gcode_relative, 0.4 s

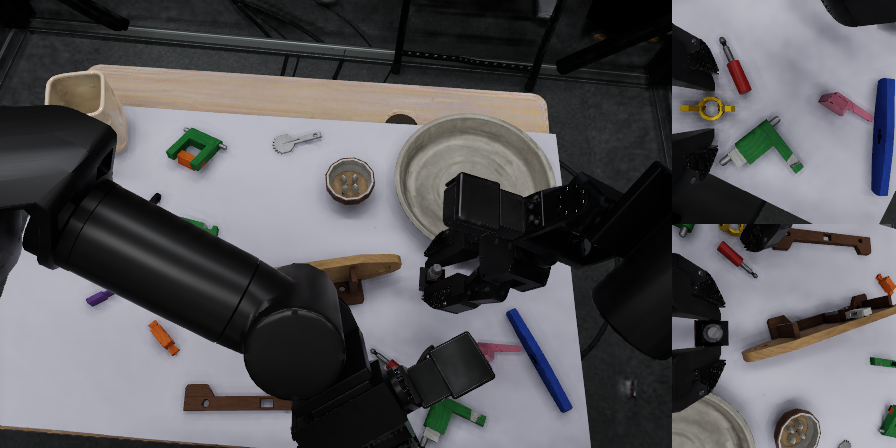R 385 -86 99, 2 50 -86, 100 -4 0, 26. L 229 -44 38, 13 -23 -97, -87 -50 0, 39. Camera 155 21 759, 41 3 -91, 7 -100 0

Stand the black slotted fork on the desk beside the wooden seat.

T1 G91 G1 X-15.1 Y4.3 Z-14.1 A0.0 B0.2 C1.8 S0.0
T2 G91 G1 X0.0 Y0.0 Z0.0 A0.0 B0.0 C0.0 S39.7
